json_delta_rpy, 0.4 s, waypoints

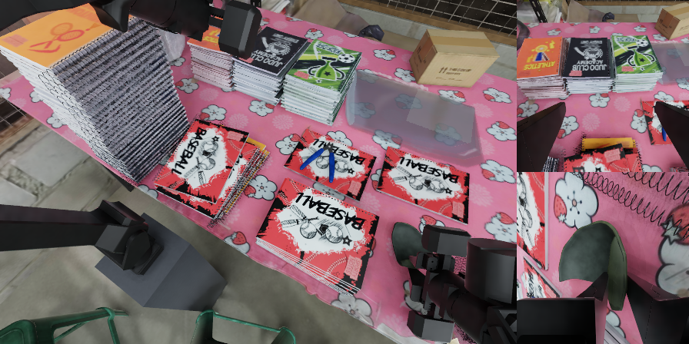R 265 -169 27, 53 23 -82, -75 -32 -58, 13. L 354 305 298, 78 -1 -62, 0 -100 1, 86. Camera 34 41 516, 44 28 -85, 52 -85 -1

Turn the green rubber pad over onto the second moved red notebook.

{"right": {"position": {"x": 27.5, "y": 4.4, "z": 56.2}, "rotation": {"roll": -12.0, "pitch": -6.3, "yaw": 14.5}, "grip": 0.00}, "left": {"position": {"x": 0.0, "y": 0.1, "z": 0.0}, "rotation": {"roll": 0.1, "pitch": -0.1, "yaw": 0.0}}}
